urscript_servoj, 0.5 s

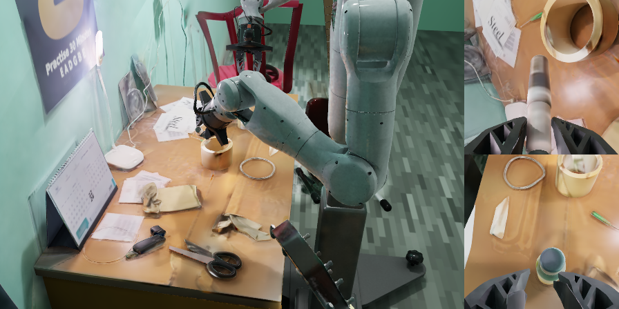R joints -12 0 -13 -95 32 -13 67, 294 -346 174, -3 57 -82, 100 4 -1, 26. L joints 92 -73 -65 -122 73 -15 -67, 385 3 163, 51 -48 -72, -48 54 -70, 19. Camera 132 1123 831, 12 -83 -55, -99 -14 0
servoj([-0.2028, -0.0027, -0.2274, -1.6518, 0.5549, -0.2353, 1.1716]) # right
rq_move(172) # right
servoj([1.6141, -1.2728, -1.1313, -2.1259, 1.2702, -0.2617, -1.1663]) # left
rq_move(195) # left

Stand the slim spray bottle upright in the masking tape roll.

servoj([-0.1967, -0.0112, -0.2212, -1.5772, 0.5889, -0.2652, 1.1994]) # right
rq_move(169) # right
servoj([1.2056, -1.2221, -0.8749, -1.9690, 1.2623, -0.7593, -1.2364]) # left
rq_move(238) # left
